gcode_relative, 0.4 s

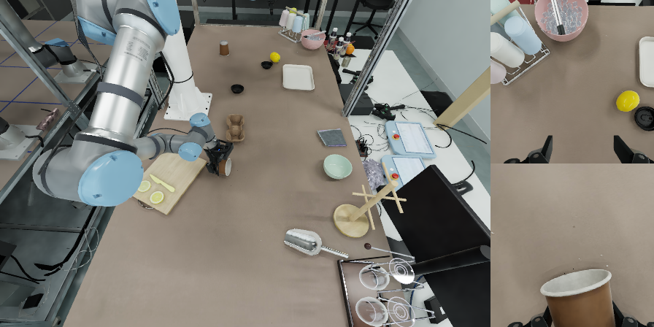R 262 -482 25, 20 -7 -98, -35 -94 0, 78. L 506 774 270, 15 2 -99, 3 -100 -1, 87. Camera 413 -1070 914, -3 57 -82, 100 6 1

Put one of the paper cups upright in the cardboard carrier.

T1 G91 G1 X0.4 Y1.5 Z0.5 A-0.2 B-0.1 C13.8 S87.6
